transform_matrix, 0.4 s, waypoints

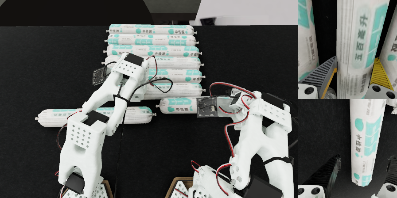R 184 -221 72, 27 -15 -95, 96 1 27, 51. L 252 9 31, 3 0 -100, 100 1 3, 38. Camera 31 -8 455, 43 -3 -90, -1 -100 2
right matrix: 0.030 0.963 0.269 0.184 0.989 0.010 -0.147 -0.221 -0.144 0.271 -0.952 0.072; gripper: 0.051
left matrix: -0.012 1.000 0.026 0.252 1.000 0.012 -0.002 0.009 -0.002 0.026 -1.000 0.031; gripper: 0.038

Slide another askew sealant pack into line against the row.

right matrix: 0.038 0.962 0.272 0.184 0.989 0.004 -0.151 -0.223 -0.146 0.275 -0.950 0.074; gripper: 0.050
left matrix: -0.007 1.000 0.029 0.250 1.000 0.007 -0.004 0.005 -0.004 0.029 -1.000 0.029; gripper: 0.025
